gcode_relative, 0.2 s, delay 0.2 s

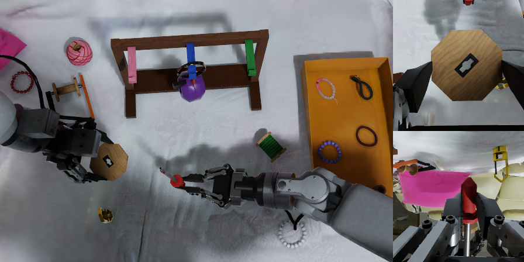R 401 91 99, 8 94 -32, -100 8 -2, 16. L 419 239 184, -1 -56 -83, -100 6 -3, 75. Camera 146 40 1229, 32 2 -95, 7 -100 0

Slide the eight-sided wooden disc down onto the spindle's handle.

T1 G91 G1 X0.0 Y0.0 Z0.0 A0.0 B0.0 C0.0 S0.0
T2 G91 G1 X-3.9 Y-10.9 Z12.9 A-1.1 B0.4 C-0.5 S34.7
